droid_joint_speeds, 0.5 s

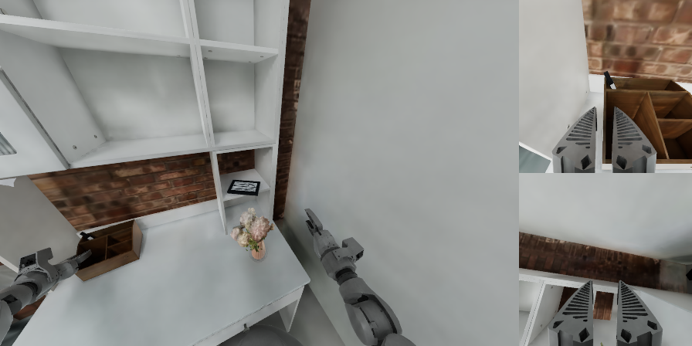R joints -93 5 5 -131 79 -15 -1, 501 -195 240, 99 13 -9, -7 -19 -98, 58. L joints 58 23 -55 -75 -6 29 -30, 428 800 78, 75 40 -52, 49 -87 4, 38. Base. Camera 48 24 716, 87 -1 -49, 0 -100 1

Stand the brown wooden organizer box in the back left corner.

[0.00, 0.00, 0.00, 0.00, 0.00, 0.00, 0.00, 0.50, 0.15, -0.07, -0.12, -0.47, -0.08, 0.33, -0.01, 0.68, 0.000, 0.000, 0.000]
